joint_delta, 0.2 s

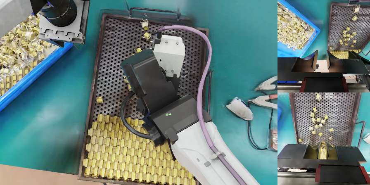R joints 48 120 91 -29 17 32, 356 40 72, 56 19 -81, 21 -97 -8, 16. L joints -11 113 104 -68 -5 -21, 392 234 145, 24 5 -97, 17 -98 -1, 33. Camera 154 8 751, 28 9 -96, 31 -95 0

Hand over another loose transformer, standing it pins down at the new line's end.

R504502499469501499484 L499501497506500500501
